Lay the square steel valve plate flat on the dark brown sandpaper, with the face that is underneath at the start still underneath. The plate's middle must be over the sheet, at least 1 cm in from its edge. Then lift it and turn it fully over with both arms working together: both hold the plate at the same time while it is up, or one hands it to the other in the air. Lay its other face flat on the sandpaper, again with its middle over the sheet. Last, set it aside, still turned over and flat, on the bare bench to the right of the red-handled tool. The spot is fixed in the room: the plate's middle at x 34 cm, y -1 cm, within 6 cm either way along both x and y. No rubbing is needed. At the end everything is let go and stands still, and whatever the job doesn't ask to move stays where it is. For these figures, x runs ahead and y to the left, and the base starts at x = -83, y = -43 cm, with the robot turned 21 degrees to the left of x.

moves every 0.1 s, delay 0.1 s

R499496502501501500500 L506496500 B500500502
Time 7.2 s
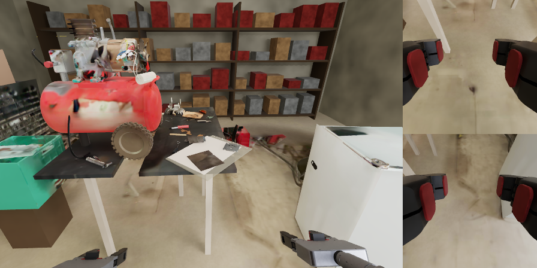C524 R606691396505565576600496497106e610637246 L393715395498569573600504499106e389639246 E500524

R498493503 L510488503499501500500
R495484506502504500500e505498507 L523477503497502500500
R493477509504506500500e502498509 L536468503496503500500
R493468512506507500500 L544460503495504500500
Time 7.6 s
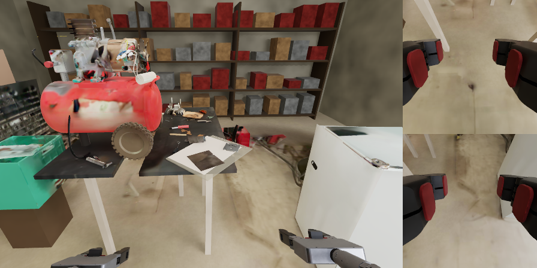C524 R603685398508562578600496493106e608637249 L402708395499571570600505496106e392639251 E500524

R492463514506507500500 L549452504495505499500
R492463515505506500500 L547451501495506500500
R490462516505506500500 L549447502496507500500e510486544
R491462515505505500500 L548446501497508500500e506483545
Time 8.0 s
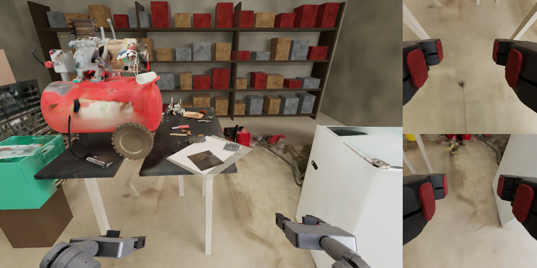C524 R600670404515556581599496484106e602637254 L420690395504576565599504488106e399636264 E500524

R491462514505504500500e490495520 L546445501498508500500
R492462514505504500500 L545445500499508500500
R492461515505504500500 L546444500500509500500
R493461515505503500500 L546443499500510499500e504470542
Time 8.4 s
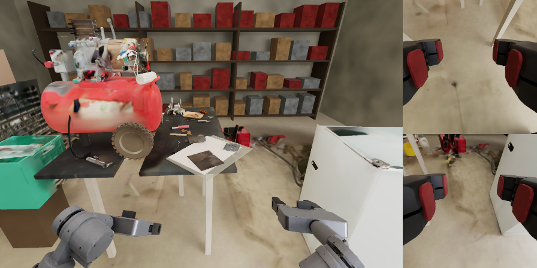C524 R596654410520550584598497478106e597634262 L440669395511578561597504477106e405628281 E500524

R493462515505502500500e501490524 L543444498501510499500e498467542
R493463514504501500500e505489525 L543445496502510500500
R495462515504500499500 L542442498503510499500
R495462515504500500500 L544442497504511498500e504464530
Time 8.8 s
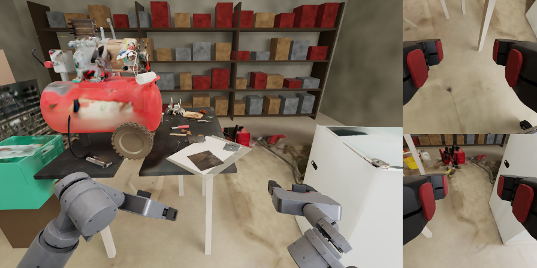C524 R593637417523543587597498476106e595630272 L459646393521577560593504463106e409615296 E500524

R495462514504500500500 L544444497504512498500e497463529
R494461515504499500500e507486523 L544444497505512498500
R495461515504498500500e511485522 L545445497507512497500
R498461515504497500500 L547447497508512495500e494476515
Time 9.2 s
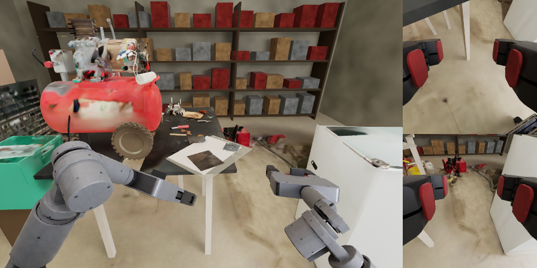C524 R590620423522538590597498477106e595625281 L478623392533572561586504448106e411602306 E500524

R498461515505497500500 L549449498509513493500e487478515
R497461515505496500500 L551453499511513492500
R497462514504496500500 L553456499511512491500
R498462514505496500500 L557463502512512489500e486507499
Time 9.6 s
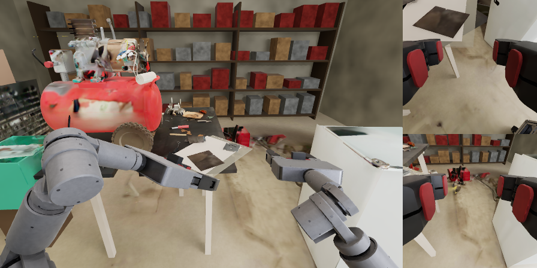C524 R589604429518531593598499482106e598620288 L499603391551560562575504434106e410597309 E500524

R499461515505495501500e515487513 L561469503514512487500e481517495
R500464514505495501500e516487512 L557483505514509486500
R499468513505495500500 L555490507513507486500
R500474510504496500500 L544499506510505488500e497529480
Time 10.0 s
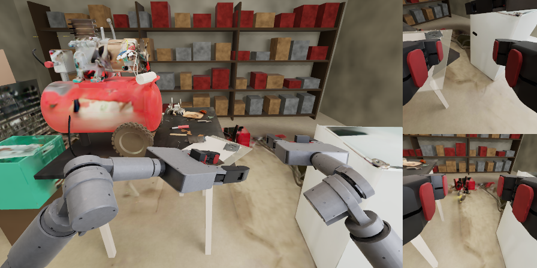C524 R588586436510523597600500490106e603614293 L528593392572533562564505423106e407606304 E500524

R500481508503497501500 L535501505508504490500e497522483
R500488505 L522500504506502493500
R501493503501499500500 L513501504503501496500
R501498502 L505499502
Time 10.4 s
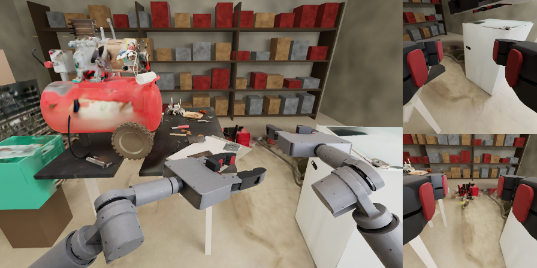C524 R588579438507519598600500493106e606612295 L538595393576522561561505421106e407614298 E500524

L500497501
L499497501
L499497501
L499498501
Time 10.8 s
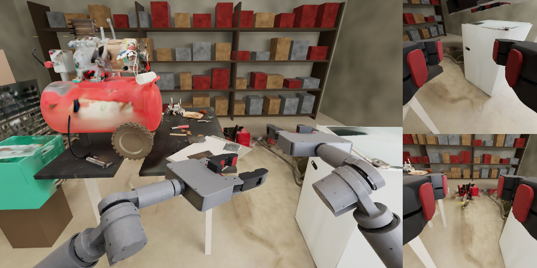C524 R588579438507519598600500493106e606612295 L539595393577521561561505421106e407615297 E500524

L499498501
L500498501
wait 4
B502495504
B503491507
B505486510
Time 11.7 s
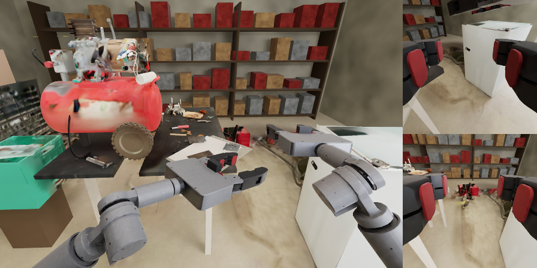C524 R588579439506519598600500494106e606612296 L539595394577520561561505421106e408615297 E500524

B506483512
B507481513
B507481514
B507481514
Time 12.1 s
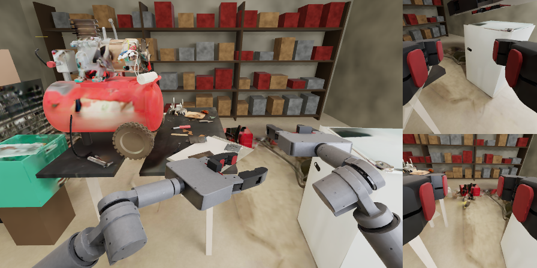C524 R591579438505519598600500495106e611612294 L543594392576520562562505422106e413614294 E500524

B507481514
B507481514
B507481514
B507481514
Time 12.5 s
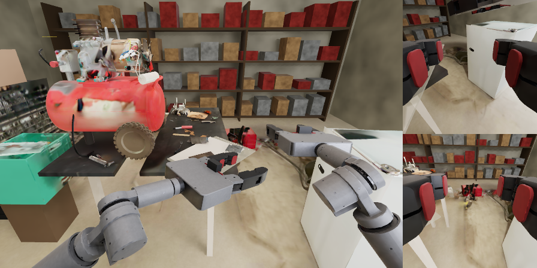C524 R589580441505519598600500495106e609613298 L540596395576520562562505422106e410616297 E500524

B507481515
B506481515
B506481515
B506481515
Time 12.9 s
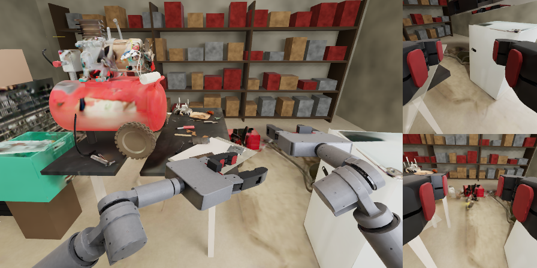C524 R588581442505519598600500495106e608614298 L540596396576520562562505422106e410616298 E500524

B507481514
B507481514
B507480514
B507480514
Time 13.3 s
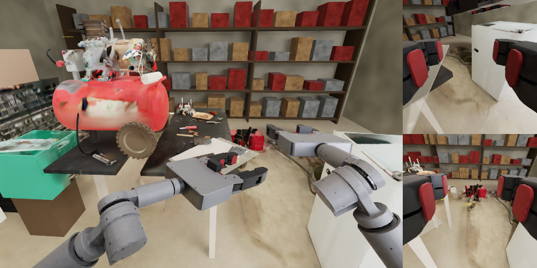C524 R587579440504519598600500495106e608612297 L539595394576520562563505422106e409615295 E500524

B507480515
B507481515
B507481515
B507481514
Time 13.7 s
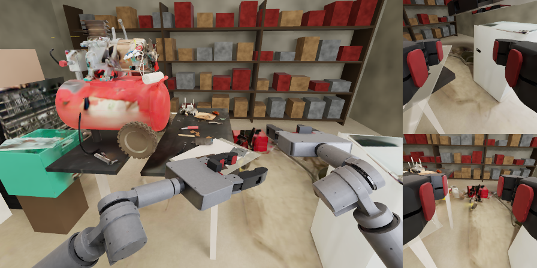C524 R591578440505519598600500495106e612611297 L543594395576520562563505422106e413614296 E500524

B507481514
B507481514
B507481514
B506481515
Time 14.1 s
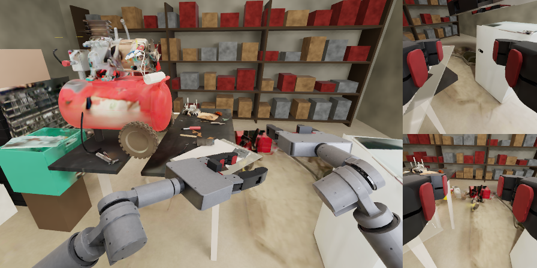C524 R588581440505519598600500495106e608613297 L539596394576520562563505422106e410616295 E500524

B506481515
B506481515
B507481514
B507480514
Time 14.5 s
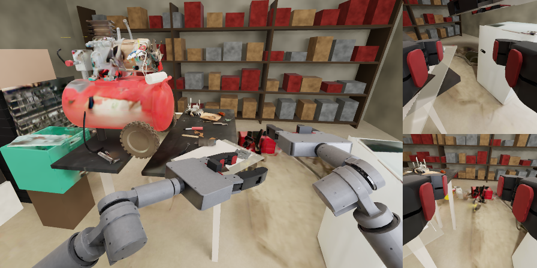C524 R589581441505519598600500495106e609614297 L541597395576520562562505422106e411617297 E500524

B507480514
B507480514
B507481515
B507481515
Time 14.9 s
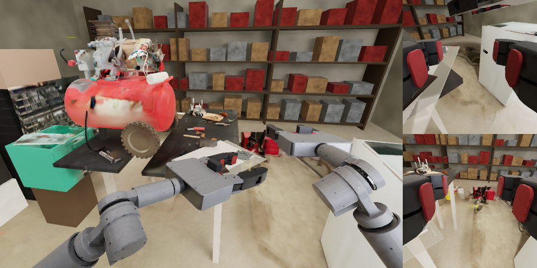C524 R588581441504519598600500496106e609614298 L540596395575520562563505422106e410616296 E500524

B507481515
B506481515
B506480514
B506480514
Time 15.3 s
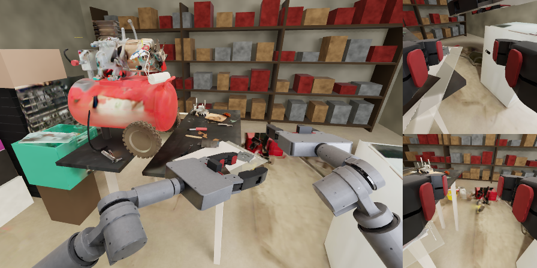C524 R591581440504519598600500496106e612614297 L543596394575520562563505422106e414616295 E500524

B507480514
B507481514
B507481514
B507481515
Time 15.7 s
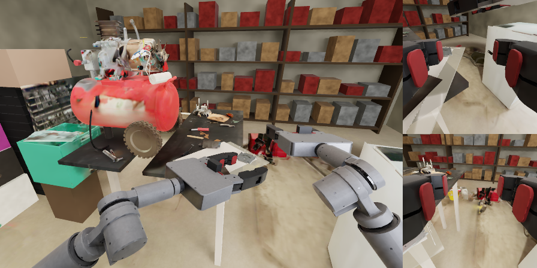C524 R589583440505519598600500495106e608615297 L540598395576520562562505422106e410618297 E500524

B507481515
B506480515
B506480514
B506480514
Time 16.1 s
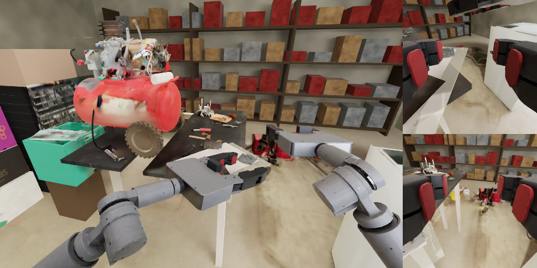C524 R590582439505519598600500495106e610614296 L541597393576520562562505422106e411617295 E500524

B507481514
B507481514
B507481515
B506481515
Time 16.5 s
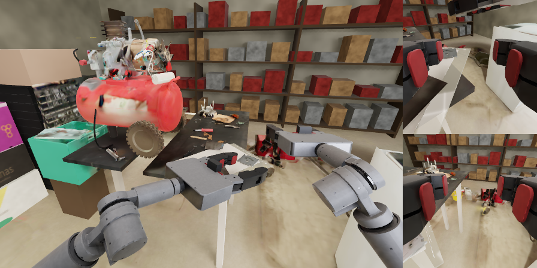C524 R590579440505519598600500494106e610612296 L542594394576520562562505422106e411615297 E500524

B506480515
B506480515
B507480514
B507481514
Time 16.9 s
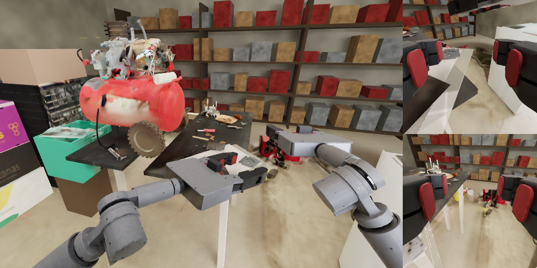C525 R590581439505519598600500495106e610614296 L542597394576520562562505422106e412617296 E500524

B507481514
B506481514
B506481514
B506480514
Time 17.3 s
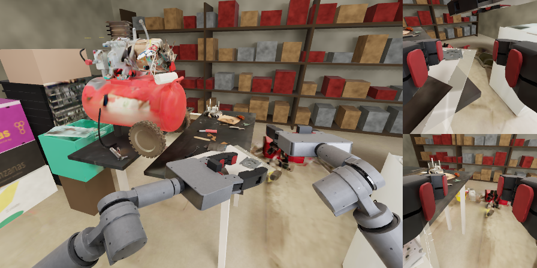C524 R588581438506519598600500494106e607614295 L540596393577520561561505421106e408617296 E500524

B507480515
B507480515
B507480515
B506481514
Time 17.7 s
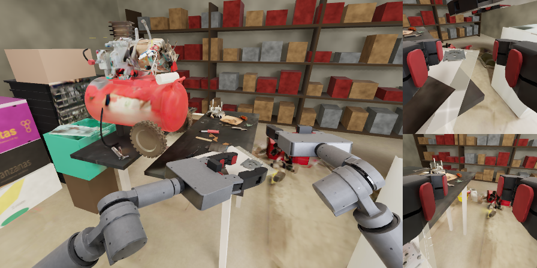C524 R587581437505519598600500495106e606614294 L538596392576520562562505422106e407616294 E500524

B506481514
B506481514
B506481514
B507480515
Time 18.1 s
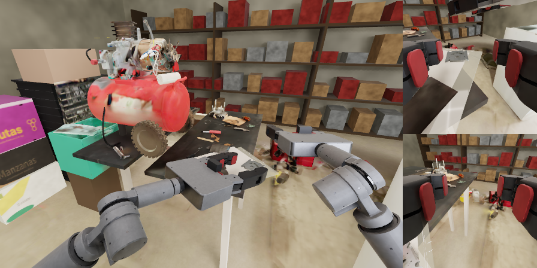C524 R590580442504519598600500496106e611612299 L542595396575520563563505422106e413615297 E500524

B507480515
B507480515
B506480515
B506481515
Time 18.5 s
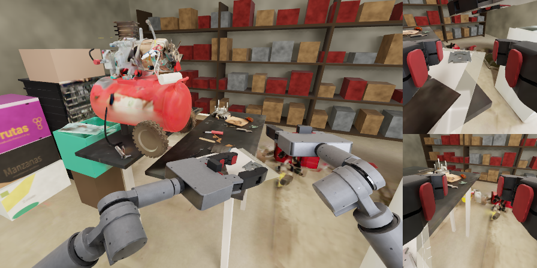C525 R589581442505519598600500495106e609614299 L541596396576520562563505422106e411617297 E500524

B506481514
B506481514
B506481514
B506480514
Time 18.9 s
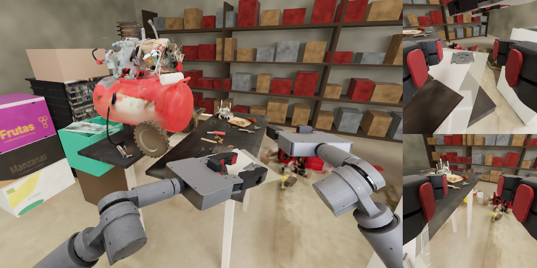C525 R587583441505519598600500495106e607616297 L538599395576520562562505422106e408619297 E500524

B506480515
B506480515
B507480515
B507480514
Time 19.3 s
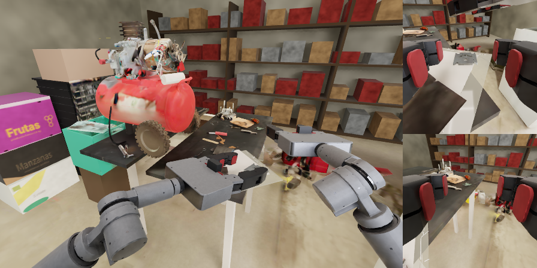C524 R589580441505519598600500495106e609613297 L541596395576520562562505422106e410616297 E500524

B507481514
B506481514
B506481515
B506480515
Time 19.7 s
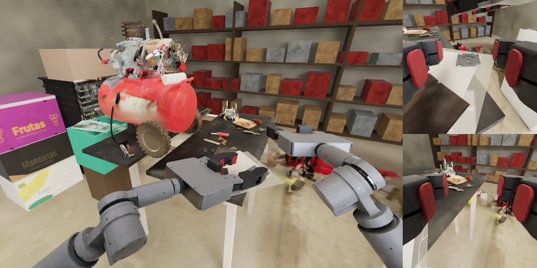C525 R590581439506519598600500494106e609614296 L541596394576520561562505422106e411616296 E500524

B506480515
B506480514
B506480514
B506481514
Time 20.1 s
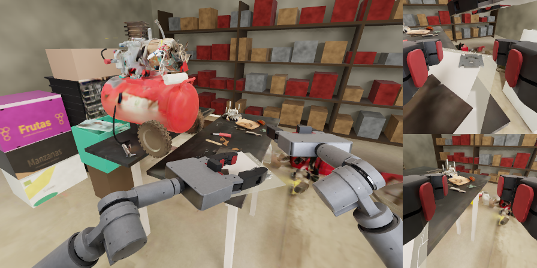C524 R589580442505519598600500495106e609613298 L541596396576520562563505422106e411616297 E500524

B505485511
B503490507
B502494504
hold
